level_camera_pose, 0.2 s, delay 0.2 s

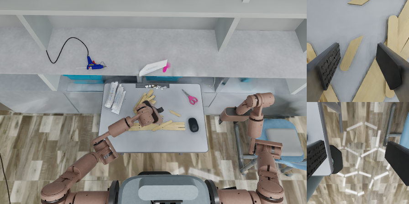R 472 1179 410, 0 100 3, 100 0 0, 82. L 62 1267 480, 33 92 21, 49 2 -87, 49. Camera 1311, 2 91 42, 100 -2 0
R618795352500600503600500500082 L516817370533592521549502413049

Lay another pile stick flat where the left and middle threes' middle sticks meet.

R619795352500600503600500500082 L500818400532589533560508420050
